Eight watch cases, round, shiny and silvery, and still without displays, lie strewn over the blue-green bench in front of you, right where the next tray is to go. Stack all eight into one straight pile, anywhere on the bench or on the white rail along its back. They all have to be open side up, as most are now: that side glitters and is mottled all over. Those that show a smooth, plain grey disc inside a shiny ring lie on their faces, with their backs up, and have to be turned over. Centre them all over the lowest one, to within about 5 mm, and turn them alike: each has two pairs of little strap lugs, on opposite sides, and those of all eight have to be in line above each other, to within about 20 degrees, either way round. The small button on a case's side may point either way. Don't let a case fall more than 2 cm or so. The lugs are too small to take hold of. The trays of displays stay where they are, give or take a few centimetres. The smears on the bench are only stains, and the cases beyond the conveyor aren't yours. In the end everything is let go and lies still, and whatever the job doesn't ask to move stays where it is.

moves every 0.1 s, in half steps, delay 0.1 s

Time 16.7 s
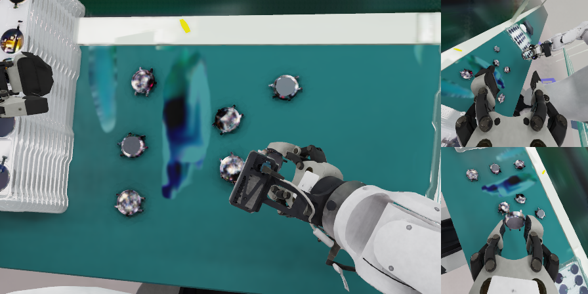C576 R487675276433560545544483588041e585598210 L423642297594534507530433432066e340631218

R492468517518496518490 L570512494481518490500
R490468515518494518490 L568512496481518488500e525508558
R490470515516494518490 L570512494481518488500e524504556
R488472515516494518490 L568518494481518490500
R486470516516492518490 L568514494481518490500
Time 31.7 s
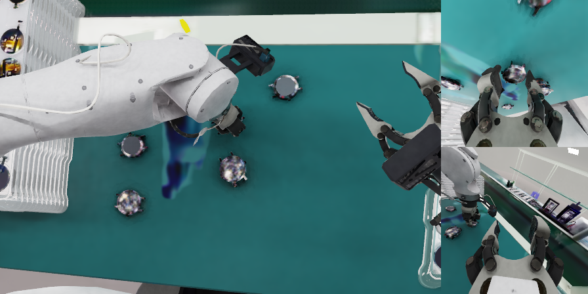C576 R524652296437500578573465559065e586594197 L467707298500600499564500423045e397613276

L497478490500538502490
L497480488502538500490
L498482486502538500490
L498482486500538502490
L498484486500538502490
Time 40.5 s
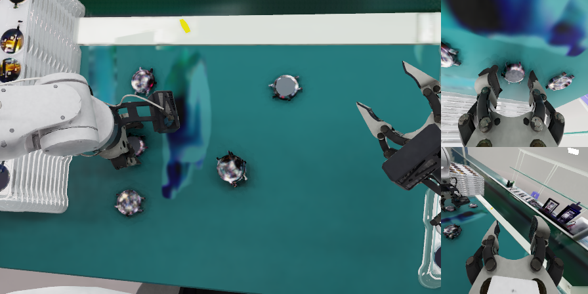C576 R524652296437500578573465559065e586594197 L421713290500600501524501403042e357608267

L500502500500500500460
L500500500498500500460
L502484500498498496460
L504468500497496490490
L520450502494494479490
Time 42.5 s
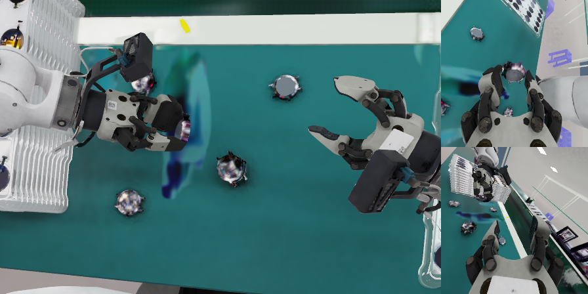C576 R502652289409497542537445575065e585600210 L459669287587546485516443420042e344612254

R449496490513472494500 L550452496488492465490
R448498488513472492500 L550450496488492465490
R469498493508482497500 L530470499494494479490
R473496497508484497500 L526474497494496481490
R471500493508482495500 L530466499493496477490
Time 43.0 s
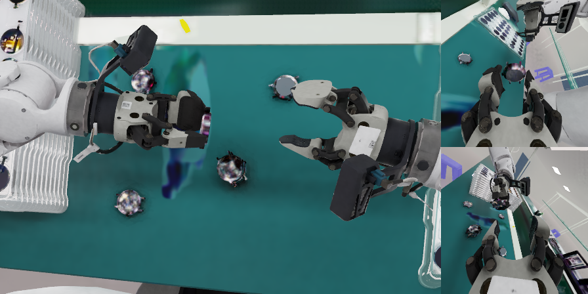C576 R493652287403498523519437576065e583602217 L469659286597522487505434425042e347617254

R467496496508482497500 L532468498492494479490
R482498498506490497500e495512511 L518482500495496489490
R484498500506492497500e495512507 L514482500497498488490
R484502500504492498500 L516478502496498486490
R484502500504490500500 L516482500497498488490e509520491
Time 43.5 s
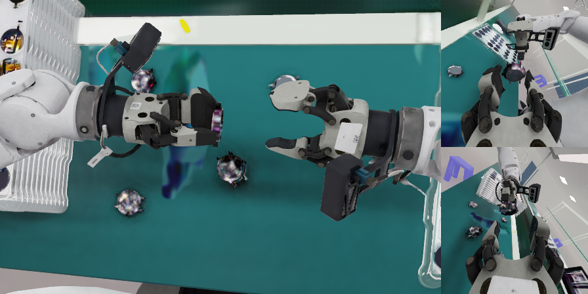C576 R488652286401499514511433574065e581604221 L473654286599510489499430428042e349620253

R486500500504492500500 L512484501497498490490e507518491
R488498501502494498500 L510486501497498492490
R490498501502494498500 L508488501497498492490
R492500501504496498500 L508488501497498492490
R492500501504496500500 L508488501497498492490
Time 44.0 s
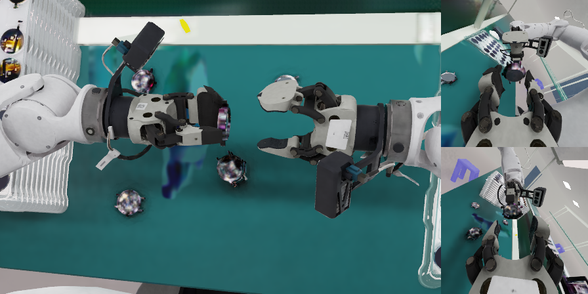C576 R485652286400501509506432573065e580605224 L475652285600503491496429430042e350623252

R490498501502494500500 L508486501499498492490
R494498503 L506490501
R498498502 L504496502
L502496502
hold
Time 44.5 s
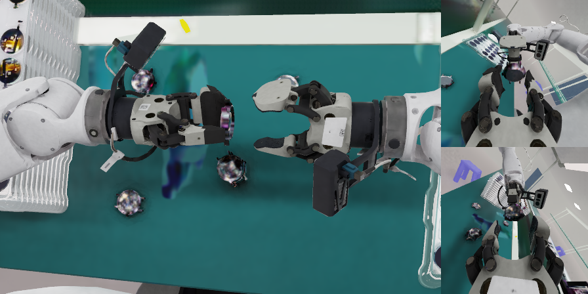C576 R485652286400501507504431573065e579606226 L476650286600500492494429430042e351624252

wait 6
R476500501
R452500501
R452496499
R468498498
R482500500
R490498499
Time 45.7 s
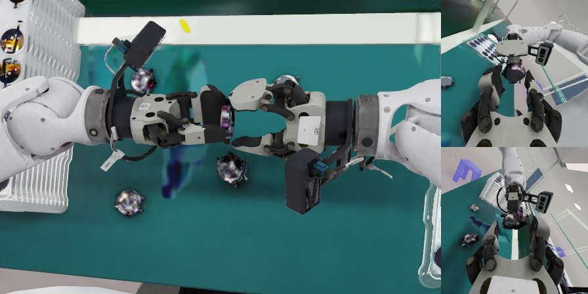C576 R476652286400501506504431573065e578607228 L476650286600500492494429430042e351624252

R496498498500502500490
R498500498500502500490
R500500500500500502493
hold
hold
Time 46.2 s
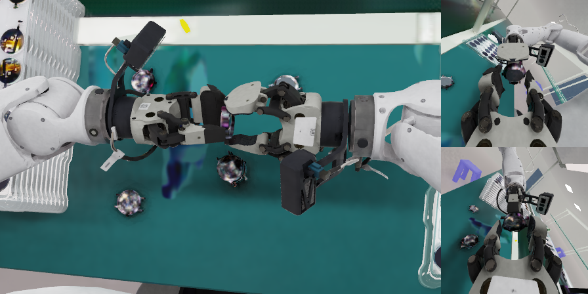C576 R476652286400501507504431572056e578607229 L476650286600500492494429430042e351624252

hold
hold
R500500500500500500460
R498500500500500500460
R498500500500500500460
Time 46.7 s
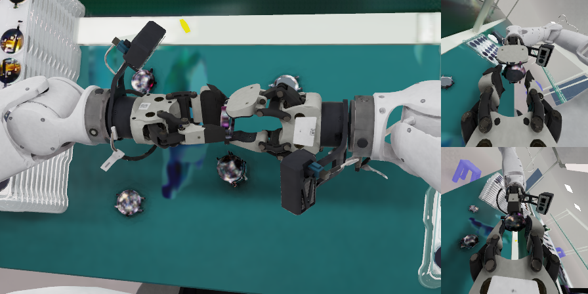C576 R476652286400501507504431572044e578607229 L476650286600500492494429430042e351624252

R500500500500500500460
R500500500500500500460 L500500500500500500524
L498500500500500500524
R508500499 L480500502500500500521
R516500498 L462502502500500500505
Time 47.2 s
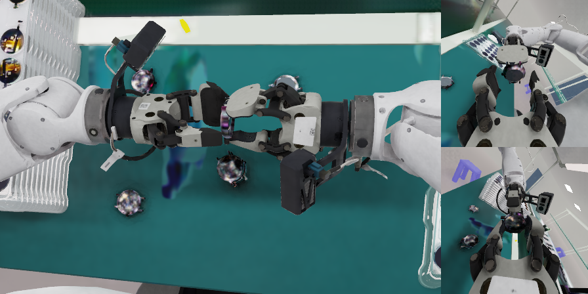C576 R476652286400500507505431572044e578607228 L475650286600500491494429430064e349623250

R516514498498502486490 L441500511498490502500
R512528499495504474490 L433496516498480502500
R503528494495502470490 L430490518500476500500
R501532492494502466490 L429490516500478500500e452478447
R497530492494502464490 L430490520498478502500e456476449
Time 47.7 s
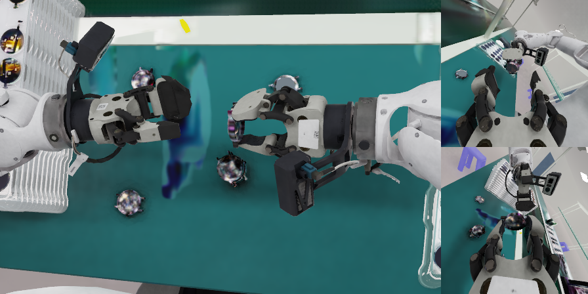C576 R478659286404526509490436576044e580603226 L458647291600500509506429430065e338616242

R495528491494502464490 L432488522498476502500
R493526491496502466490 L432486520500478500500
R493526491496502466490 L432488520500478500500
R491528489494502466490e498502504 L432488520498478502500
R487526487494502466490e493506513 L432488520498478502500
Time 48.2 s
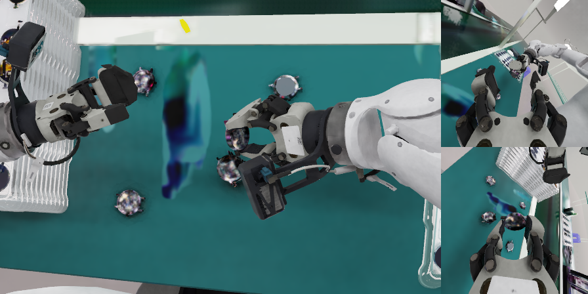C576 R477667284416553510474445579044e580601227 L442644296596500527519429433065e330608232

R485524488494502466490 L432486522500476500500
R485524488494500466490 L432488522500476502500
R483524492494500466490 L432488520498478502500
R483524490494500466490 L432486522498478500500
R483524488494500466490 L432486522498478500500
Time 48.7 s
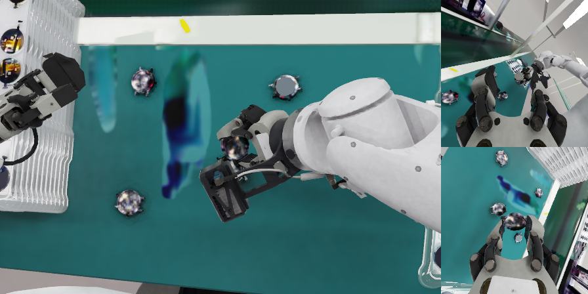C576 R474676282441580508461463584044e574602236 L423639303587500548534428439065e324596225

R483524488494500466490 L432488520498478502500
R483526488494500466490 L459494511500486502500
R483528490494498466490 L488502501
R485528492494500466490 L500504496
R483528494496500464490
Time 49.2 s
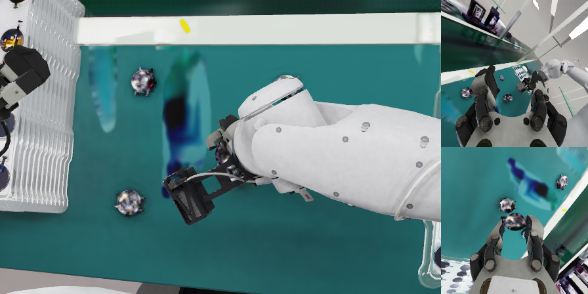C576 R472683279469595504455482587044e562603251 L416637305583500555539429442065e323591222

R485530494496500464490
R483528494494500466490
R490516497496500480490
R490514499498500484490e460508523
R500518500498502480490e456508523
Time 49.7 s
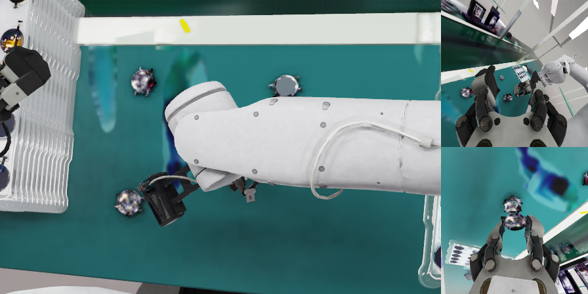C576 R470688278491600500453495588044e549603262 L416638305583500555539429442065e323591222

R492518497496500482490
R496514498498500486490
R498512500499500492490
R500512500e487488508
R502512502e493486507
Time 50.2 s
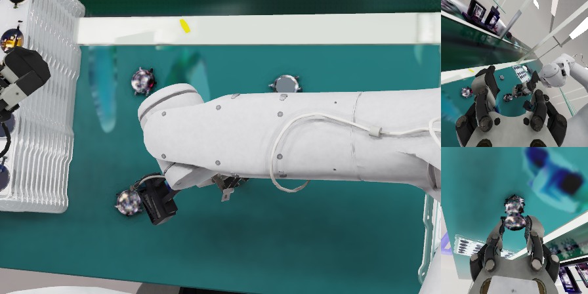C576 R468692277500600498454502589044e542604265 L416638305583500555539429442065e323591222

R502510504
R502508504
R502506502
R502504502
hold
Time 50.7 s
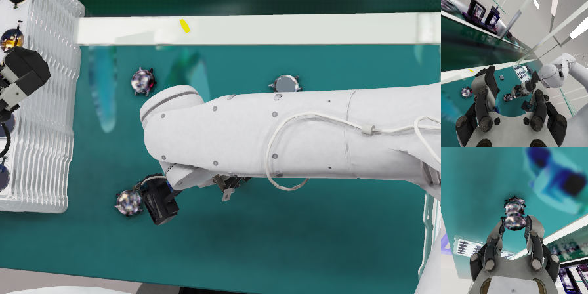C576 R469693278501600498454502589044e540604266 L416638305583500555539429442065e323591222

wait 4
R500518500
R500536500
R502538498
R502528498
R500516498
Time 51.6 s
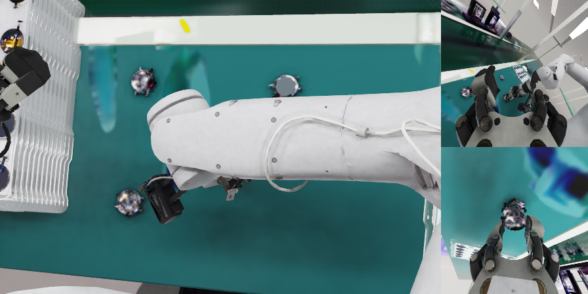C576 R469700278501600498454502589044e540606265 L416638305583500555539429442065e323591222

R500508498
hold
hold
hold
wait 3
R500502500500500500523
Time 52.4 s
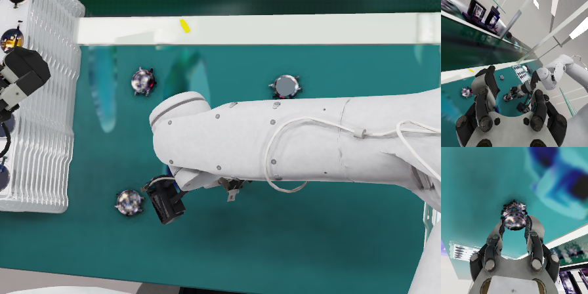C576 R469701278501600498454502589045e539606265 L416638305583500555539429442065e323591222

R500502500500500500523
R500486500500500500519
R500472500
R513470523502508502500
R525478543502514502500
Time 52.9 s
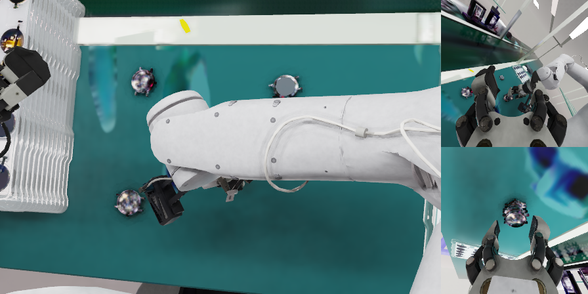C576 R469697279500600498455502589065e540605265 L416638305583500555539429442065e323591222

R534488555500518500500
R535496557500518500500
R537502558502518500500
R536504556502518500500
R536506556500518500500
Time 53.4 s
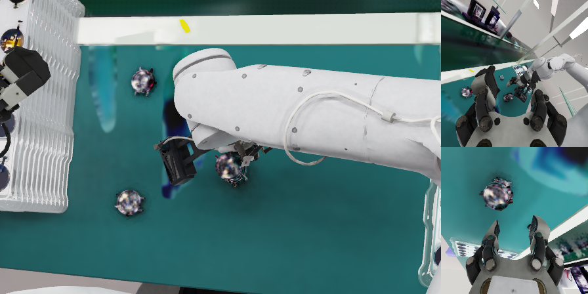C576 R478697292501600499468501595065e544604264 L416638305583500555539429442065e323591222

R536508556500516500500
R536510556500518500500
R534512555500518500500e503516494
R534512553500516500500e500518496
R531514547500516502500
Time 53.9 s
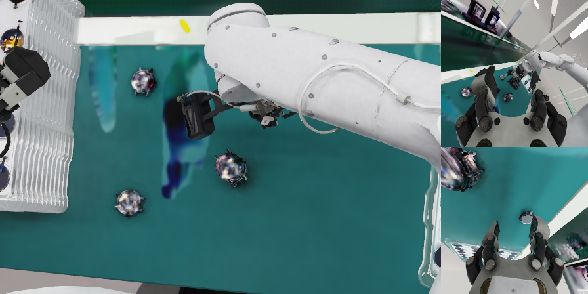C576 R488700306500600498483502599065e544605264 L416638305583500555539429442065e323591222

R522510532500512502500
R515510525500508500500
R513510523500508500500
R511510523502508500500
R508508517
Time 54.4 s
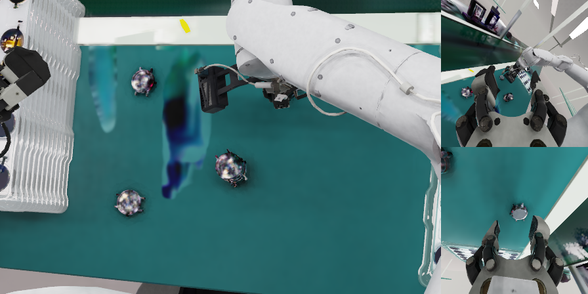C576 R492703312500600499490501599065e543607264 L416638305583500555539429442065e323591222

R506506513500504500500
R505504509
R501506506
R498510502
R498510500
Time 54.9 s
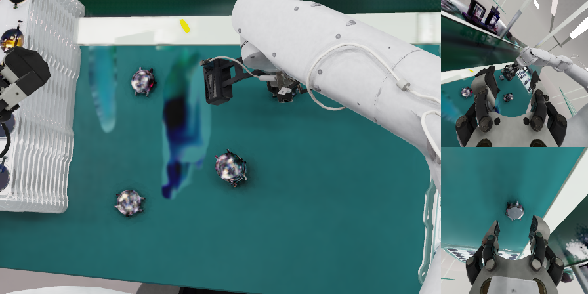C576 R493704314500600499492501600065e542608264 L416638305583500555539429442065e323591222

R500512500e494494505
R500508500e494492505
hold
hold
hold
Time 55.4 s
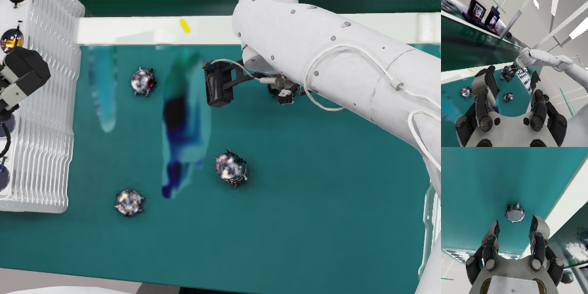C576 R492706314500600499492501600065e541608264 L416638305583500555539429442065e323591222

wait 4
R500514500
R500528500
R502534496
R502530496
R500518498
R500510498
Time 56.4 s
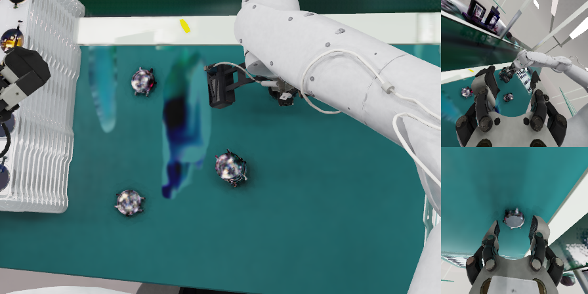C576 R492712314500600499492501600065e539610264 L416638305583500555539429442065e323591222

R500506498500500500490
R502504498500500500490
R502502498500500500493
hold
hold
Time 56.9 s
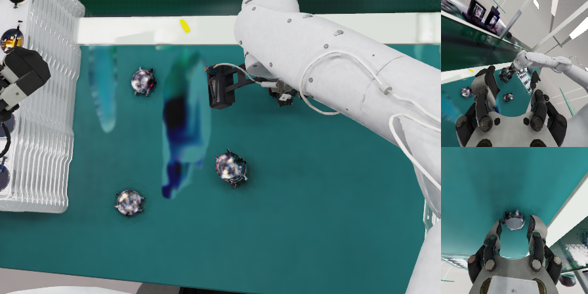C576 R492712314500600499492501600056e539611264 L416638305583500555539429442065e323591222

hold
hold
R500500500500500500460
R500502500500500500460
R500502500500500500460
R500500500500500500460
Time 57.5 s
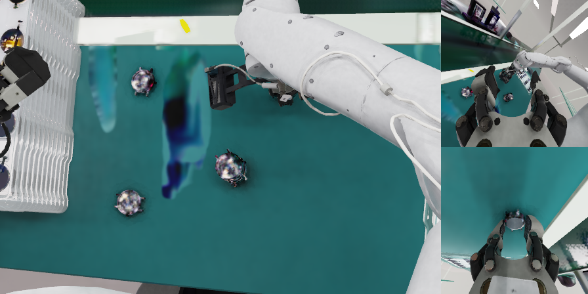C576 R493712314500600499492501600042e541610264 L416638305583500555539429442065e323591222

R498484500500500504460
R498468498503500510460
R491450495507502523490
R487444489510502533490
R488442483512500535490
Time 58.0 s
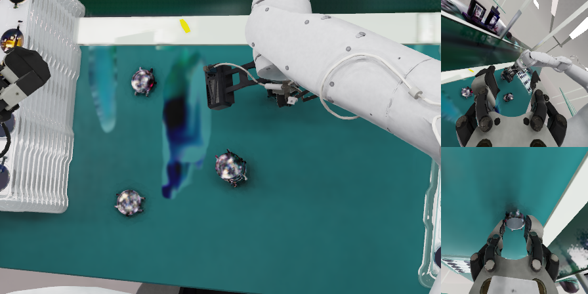C576 R490703312482598504492495600042e550607259 L416638305583500555539429442065e323591222

R486442479510500537490
R483444478510502537490
R483446478512502535490
R481448472510500535490 L515504494496510500500
R481448472510500535490 L531510488492518499500
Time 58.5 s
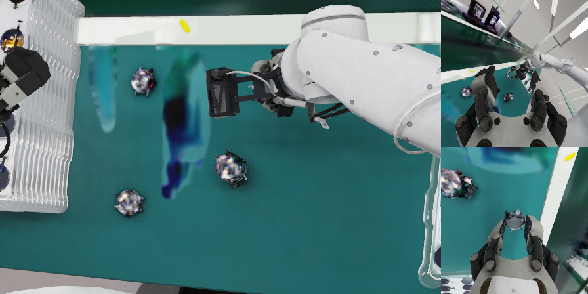C576 R484691306453588512495484599042e565605248 L417639304585502553538428442065e323592223

R481450474510502535490 L541508489490524497500
R481450472508502535490 L547512487488528497500
R481450472510500535490 L549510488487528495500
R479450474510500537490 L549510486485528496500
R479452472508500535490 L549512486488530497500
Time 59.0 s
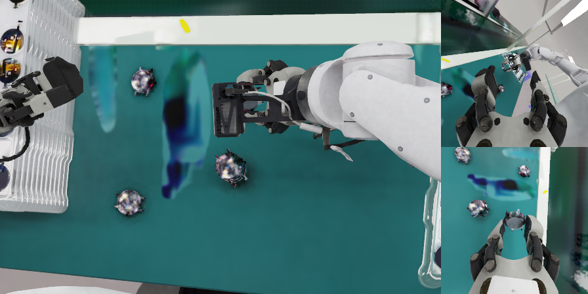C576 R477677299425563520503473596042e575605235 L430643299596505527520419445065e327601230

R479454472510502535490 L549514484488530497500
R477452472510502535490 L551514486487528495500
R477454470508500535490 L551514484485530496500
R475452473510500535490 L551514484486530498500e538554538
R475454473510500535490 L549514486488528497500e542554538
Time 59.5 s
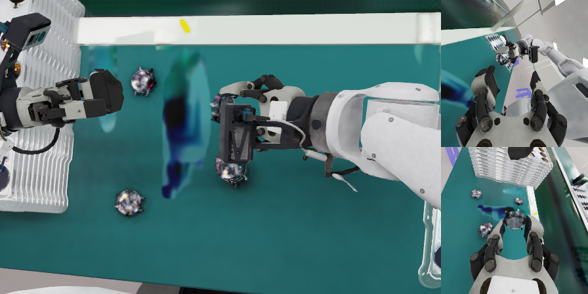C576 R471665293410536525513467594042e578607228 L442647294600506501506413452065e333610238

R486474483504500520490e502516484 L530506495493516495500
R489478487504500516490e500516486 L526506495494514497500
R482468486507500523490 L529508491492518499500
R482470484504500522490 L533506490492518499500
R489486489501498512490 L520504498496510498500
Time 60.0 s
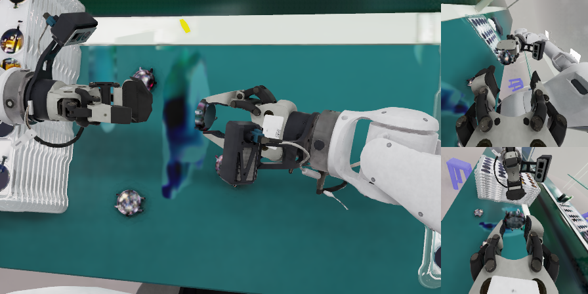C576 R467658289405516527520465592042e578610225 L449650291599503484496409458065e340618244

R489484493503498510490 L516502498496508498500e521522508
R490482497503500512490 L518500496496510498500e521522508
R490484497503500512490 L518498498496508496500
R490488497503500510490 L514500498496506498500
R492490499503500508490 L512500499496506500500
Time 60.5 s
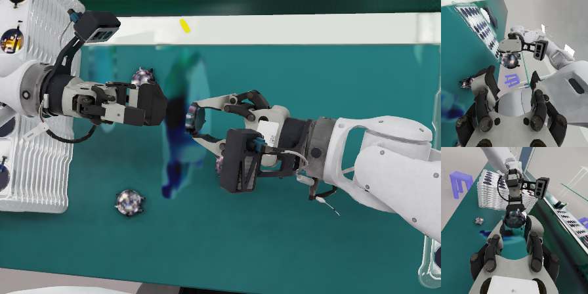C576 R465654288404506527523465591042e578612225 L453650290597502477493408462065e345622248

R492490499503500508490 L512500497498506498500
R494490499503500506490 L512498497498506498500
R492490499501500506490 L512500497496506498500
R494490501 L510498499e514514500
R496494500 L504500500e508512497
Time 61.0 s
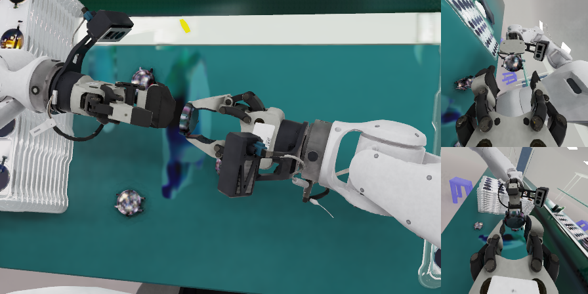C576 R463652288404501527524465590042e577613225 L455650289596501472490407465065e348623249

R498496500
R498496500
R498496500
hold
hold
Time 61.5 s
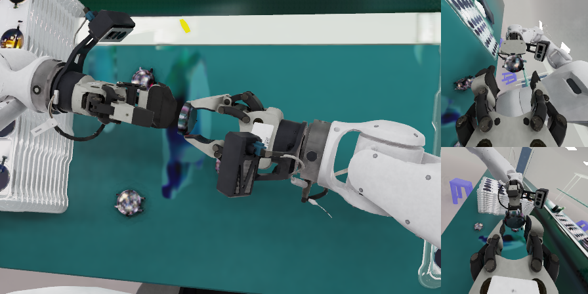C576 R463652288404501527525465590042e577613225 L456650289596500472490407465065e349625249

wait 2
L523500493
L545500487
L542498483
L529498489
L515500494
L509500495
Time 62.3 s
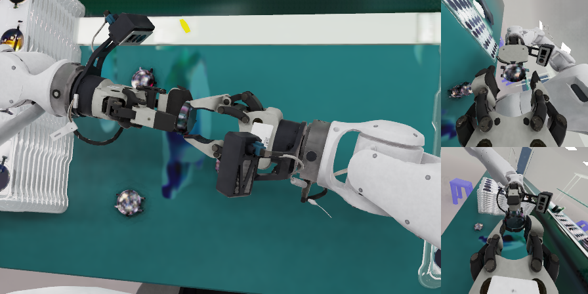C576 R463652288404501527525465590042e577613226 L463650287596500472490407465065e351626250

L504500498500502502489
L502500498500502500489
L502500500500500500493e502506496
hold
hold
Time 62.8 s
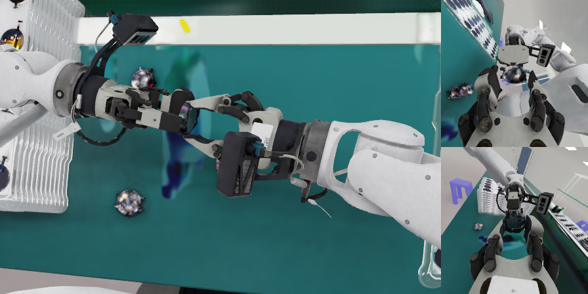C576 R463652288404501527525465590042e577613226 L464650287596501472490407465055e352627250

hold
L500500498500500500460
L502500498500500500460
L500500500500500500460
L500500500500500500460
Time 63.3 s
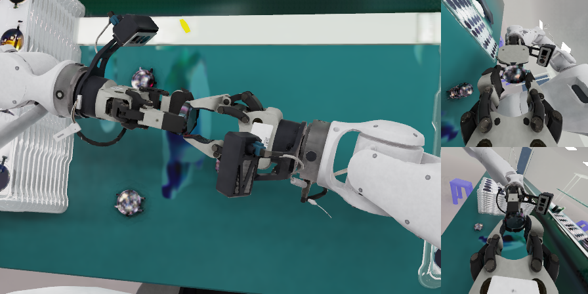C576 R463652288404501527525465590042e577613225 L464650287596501472490407465045e352627250

R500500500500500502525 L500500500500500500460
R502500500500500502525
R519502494500500500522 L492500501
R537504490500500500505 L484500504
R555504492500508500500 L485512506505502511490
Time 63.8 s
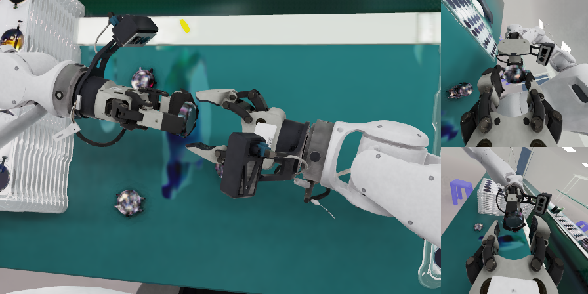C576 R468651287404499528526465590066e579611222 L462651287596502471492407465045e351626250

R566504495500516498500 L489526505511502523490
R572504500498520498500 L496528500513504529490
R573504506498522500500 L500530496515504530490
R573506508498522500500 L501526494515504530490
R571506508498522500500 L501526492516504532490
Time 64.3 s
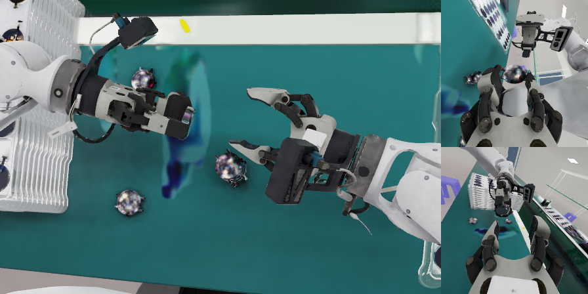C576 R485651289410500545542465584066e583605212 L462659286590532470515413454044e350623252

R572504510500522500500 L503526492516506532490
R571504508500522500500 L505526491515506530490e507496511
R572504510498522498500 L507526491516506532490e511498513
R570504510498522498500 L511522489513506531490
R570502510500522500500 L509522489515506530490
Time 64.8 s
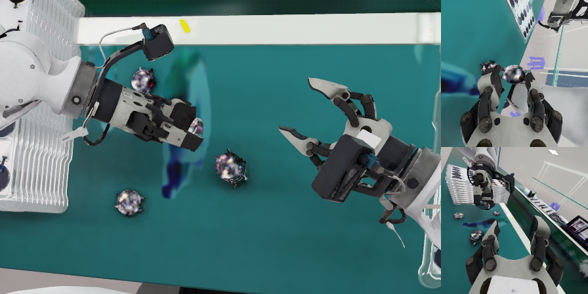C576 R501651292420500560556464575066e585600204 L463667284576559472536426443044e352620256

R570504510498520500500 L509526489515506530490
R572506512498520500500 L511524487515508530490
R574504512500522500500 L511524487514508533490
R574506510500522498500 L511524489514506533490
R574506510500522498500 L511524489515506530490
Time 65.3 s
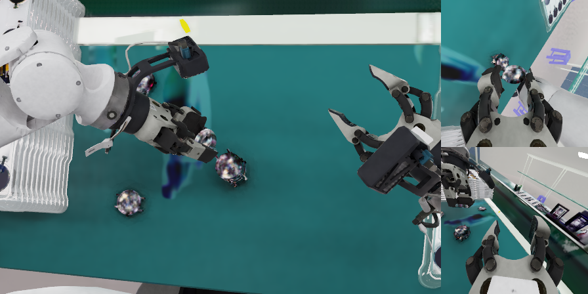C576 R520651296434499575571465561066e586595199 L466675281551584480554451432044e360617264

R545504505498514498500 L509524487515508530490
R516504498 L509526487516508532490
L511526489516508532490e560490534
L509526489514508533490
L509526491514506533490
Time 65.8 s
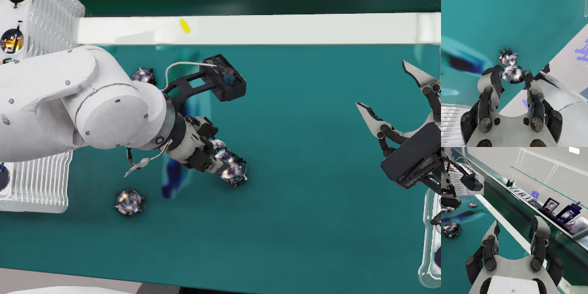C576 R524651296437501578573465559066e586594197 L468682278523597490561478424044e373614272

L508526495513506531490
L506516497508504519490
L502516500508502517490e543466521
L500518502510502519490e549460523
L498516502510504519490
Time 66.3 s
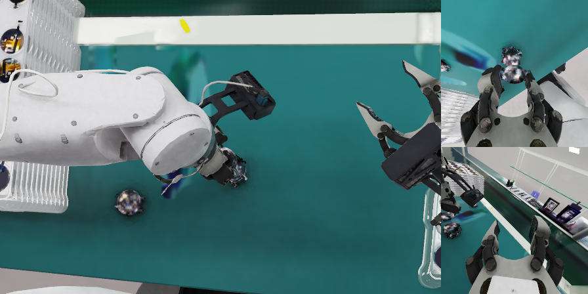C576 R524651296437501578573465559066e586594197 L469687277504600498561496421044e386610277

L498512502506504513490
L498510502503502508490
L498510504e511480507
L498512502e509480507
L497512506
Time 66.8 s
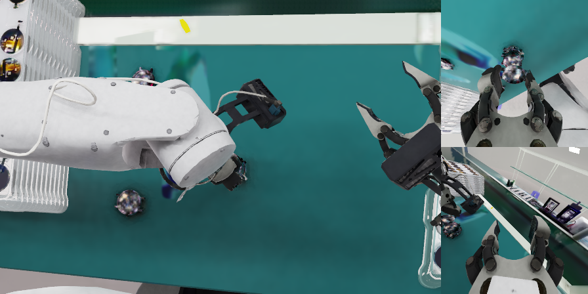C576 R524651296437501578573465559066e586594197 L469690277499600500560500420044e392606279

L498510504
L498504502
hold
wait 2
L498520500
L498540500
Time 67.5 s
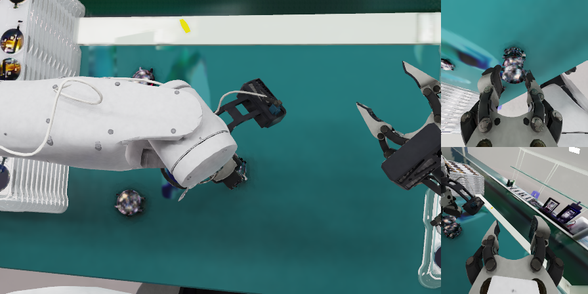C576 R524651296437501578573465559066e586594197 L469692277499600500561500420044e392606279

L498540498
L498528500
L500516502
L500510500
L500504500
